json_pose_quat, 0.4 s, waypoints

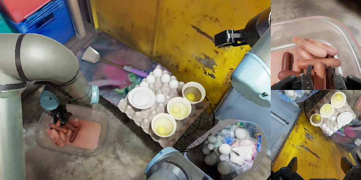R 371 -264 727, 48 -1 -88, -2 100 -2, 87. L 428 363 62, -38 19 -91, 46 89 -1, 35. Camera -17 16 1232, 46 -3 -89, -4 -100 1
{"right": {"position": [0.371, -0.264, 0.727], "rotation": [0.245, -0.013, 0.969, -0.007], "gripper": 0.087}, "left": {"position": [0.428, 0.363, 0.062], "rotation": [0.210, -0.231, -0.949, -0.048], "gripper": 0.035}}

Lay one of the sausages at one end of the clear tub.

{"left": {"position": [0.427, 0.363, 0.063], "rotation": [0.209, -0.231, -0.949, -0.048], "gripper": 0.020}}
